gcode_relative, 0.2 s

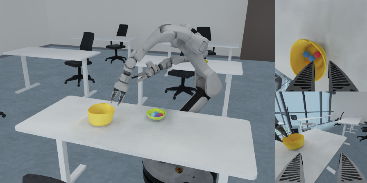R 339 -261 217, 93 -1 -37, -2 -100 -1, 119. L 598 35 151, 35 -12 -93, -84 40 -37, 45. Camera 1019 1689 859, -32 -88 -34, -94 34 0

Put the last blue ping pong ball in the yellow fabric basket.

T2 G91 G1 X-74.3 Y14.0 Z-29.1 A-0.3 B7.2 C1.7 S44.9
